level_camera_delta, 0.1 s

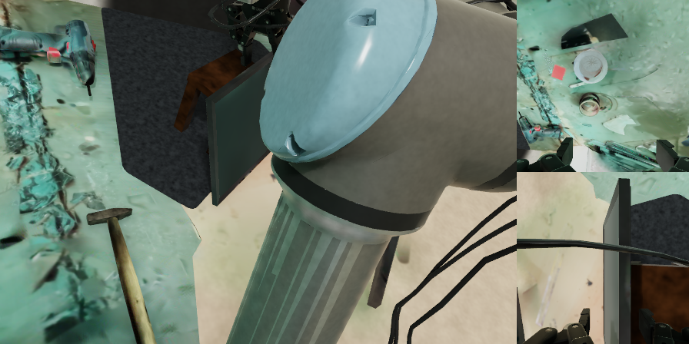R 182 488 670, 26 95 -17, -80 31 52, 55. L -436 286 270, -10 87 48, -97 3 -26, 88. Camera 708, 26 73 63, 94 -34 0

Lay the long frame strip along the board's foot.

R517443505500500500499
